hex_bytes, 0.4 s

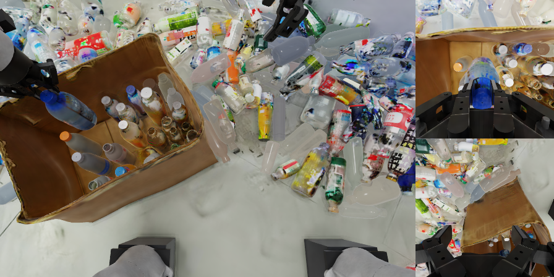R 120 407 381, -36 93 2, -4 0 -100, 85. L -385 493 263, -5 100 7, 90 1 44, 23. Camera 938, -1 96 29, 100 1 0

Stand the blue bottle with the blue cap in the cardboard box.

8007FD80480080080000A7537F9D5880B8017FEFFE
